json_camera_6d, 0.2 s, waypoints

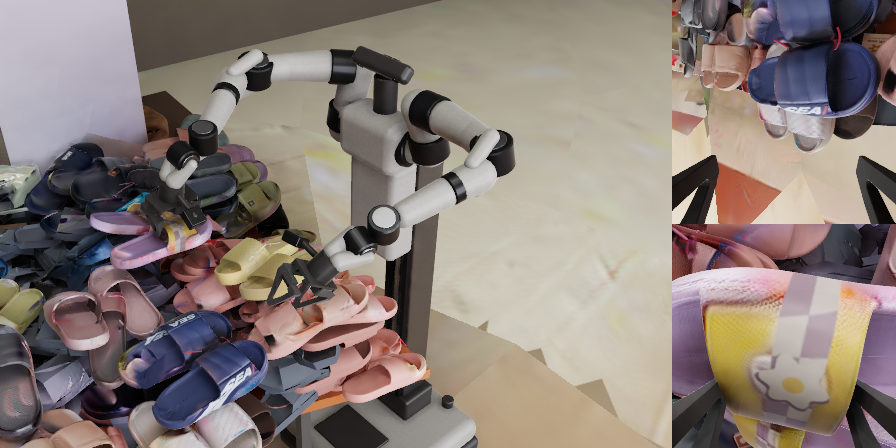R -382 4 1776, -15 74 65, -73 36 -58, 73. L -101 154 1529, -71 64 30, 50 16 85, 89. Base. Camera 1382, 0 -83 -56
{"right": {"position": [-0.382, 0.004, 1.776], "rotation": [0.669, 0.563, -0.486, -0.728, 0.364, -0.581], "gripper": 0.073}, "left": {"position": [-0.101, 0.154, 1.529], "rotation": [-0.499, -0.752, 0.431, 0.498, 0.158, 0.853], "gripper": 0.089}, "base": [0.000, 0.000, 0.000]}

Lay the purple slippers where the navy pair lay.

{"right": {"position": [-0.385, 0.025, 1.783], "rotation": [0.671, 0.562, -0.483, -0.728, 0.376, -0.573], "gripper": 0.033}, "left": {"position": [-0.101, 0.154, 1.529], "rotation": [-0.497, -0.752, 0.433, 0.498, 0.161, 0.852], "gripper": 0.090}, "base": [0.000, 0.000, 0.000]}
